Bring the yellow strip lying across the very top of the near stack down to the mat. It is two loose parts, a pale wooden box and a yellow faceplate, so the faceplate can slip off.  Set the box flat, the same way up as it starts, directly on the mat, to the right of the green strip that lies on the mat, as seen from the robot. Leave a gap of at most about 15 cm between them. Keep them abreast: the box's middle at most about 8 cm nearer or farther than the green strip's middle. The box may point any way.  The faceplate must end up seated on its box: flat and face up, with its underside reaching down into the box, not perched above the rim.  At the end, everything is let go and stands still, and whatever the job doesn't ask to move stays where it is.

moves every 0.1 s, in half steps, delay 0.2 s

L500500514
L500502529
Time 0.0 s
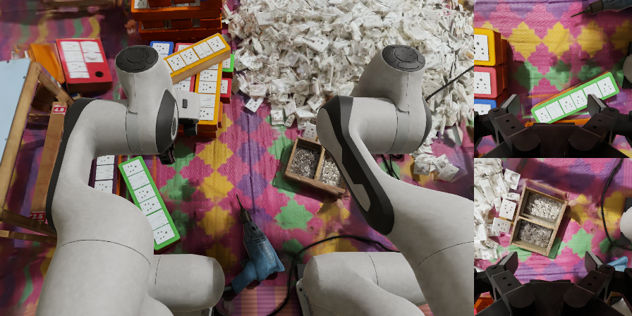C567 R564696344498600499500499400085e565610227 L457696344500600500503500400085e460609227

L498504564501496498500
L499506588502490497500
L498506614507482493500
L499506624510476492500
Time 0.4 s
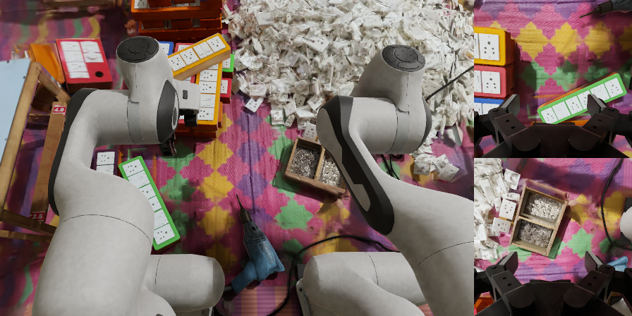C567 R564696344498600499500499400085e565610227 L457696353500600501505501400085e460606235

L500506627513472492500
L500508627514470490500
L500512627515468488500
L498516626515468488500
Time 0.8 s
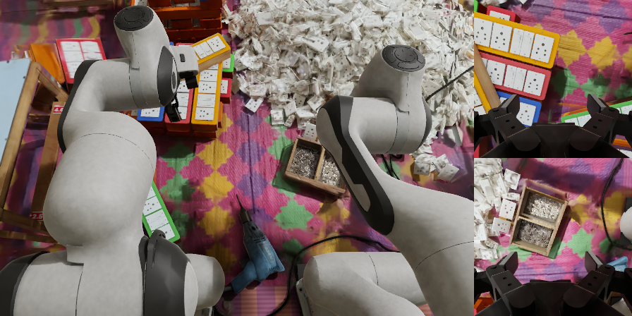C567 R564696344498600499500499400085e565610227 L457698378505599509524508403085e459602257

L501520625511472491500
L501522625510476492500
L501522614506484494500
L499524603504492498500
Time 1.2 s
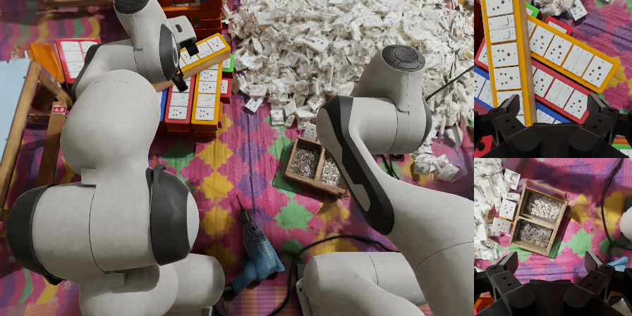C567 R564696344498600499500499400085e565610227 L456702408510597522547515413085e459604280

L500522579
L501520568
L499514540
L499508526
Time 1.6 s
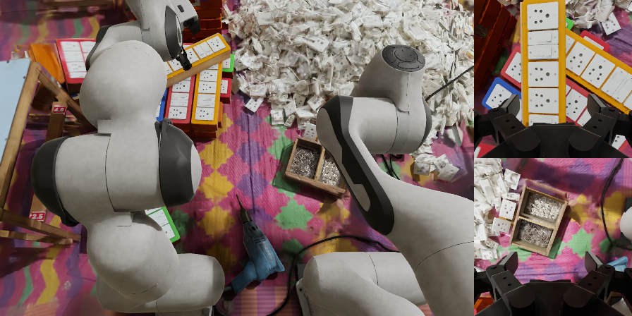C567 R564696344498600499500499400085e565610227 L456706424510597524551516415085e458609295

L501502510
L499502504
hold
hold
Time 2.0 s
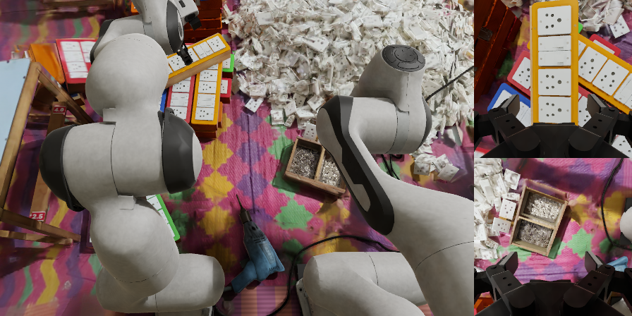C567 R564696344498600499500499400085e565610227 L456708428510597524551516415085e458612301

hold
L499518502
L498534503
L497546505
L498544503
L499534504
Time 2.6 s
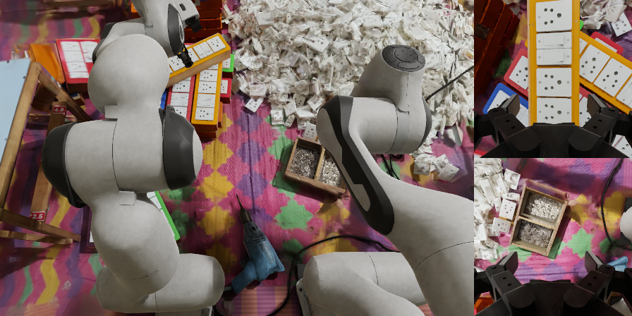C567 R564696344498600499500499400085e565610227 L456714429509597523551516415085e458613303

L498530506
L496518509499500497500
L495510511498500496500
L497506508493500493500
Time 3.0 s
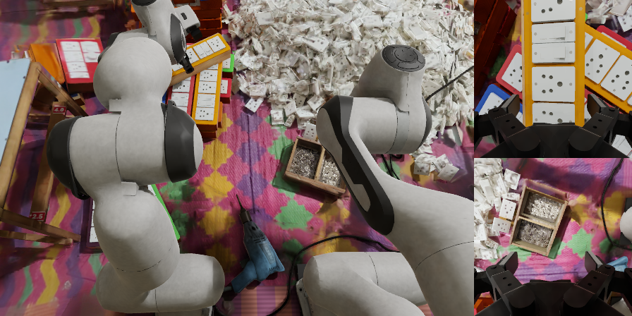C567 R564696344498600499500499400085e565610227 L455720430510597523551515415085e457615306

L501510503487502491500
L502520501485502490500
L502524501487500491500
L503524499492500494500
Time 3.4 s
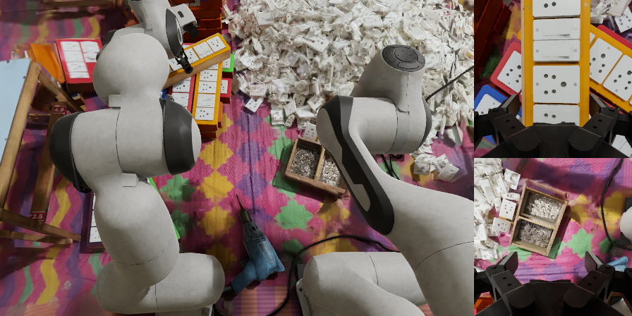C567 R564696344498600499500499400085e565610227 L455722430514598517551507415085e456617309

L502520501495500497500
L502508501499502497460
L502502501499502497460
L502498501501500498460
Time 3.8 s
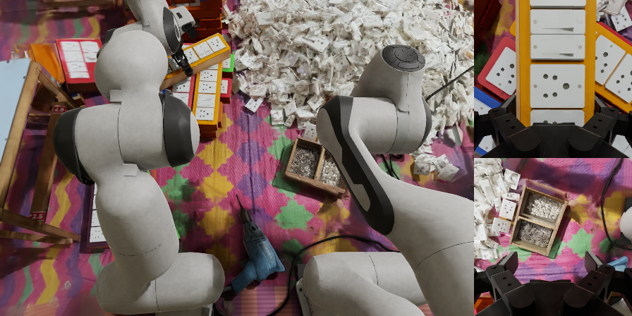C567 R564696344498600499500499400085e565610227 L455727430517598511551500414081e455620313

L500500500500500500460
L500500500500500500460
L500500500500500500460
L502488501
